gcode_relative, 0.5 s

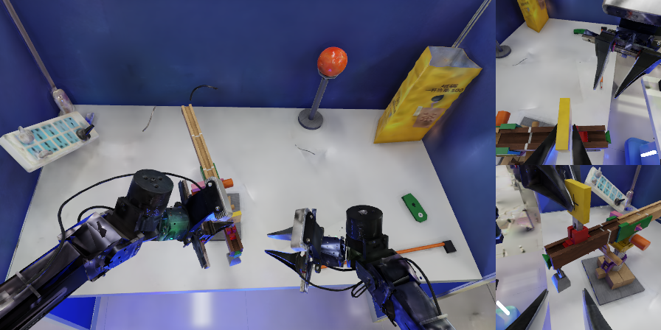R 223 -107 203, 24 91 -34, 97 -25 0, 30. L 257 -15 253, 26 -82 -51, -96 -28 -3, 8. Camera -2 9 853, 54 -10 -84, -6 -99 8

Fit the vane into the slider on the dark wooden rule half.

T1 G91 G1 X0.0 Y0.0 Z0.0 A0.0 B0.0 C0.0 S31.0
T2 G91 G1 X0.3 Y0.8 Z-13.3 A-0.8 B0.0 C-0.1 S0.0
